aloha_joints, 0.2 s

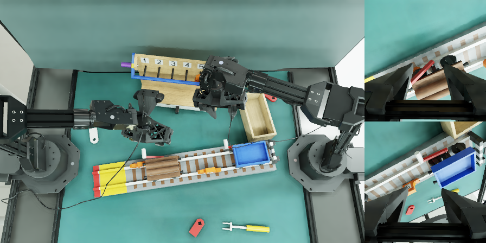R joints -23 17 -12 8 104 82, 115 -116 201, -29 -29 -91, -22 -91 35, 46. L joints 11 -2 26 -2 51 -66, 58 98 129, 1 -25 -97, -22 -95 24, 42. Camera -198 26 1035, 33 -2 -94, -1 -100 1
[0.189, -0.028, 0.459, -0.032, 0.888, -1.151, 0.60, -0.399, 0.297, -0.202, 0.144, 1.809, 1.433, 0.66]

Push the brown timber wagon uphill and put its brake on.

[0.164, 0.030, 0.340, -0.024, 1.101, -1.283, 0.57, -0.405, 0.286, -0.206, 0.140, 1.814, 1.434, 0.66]
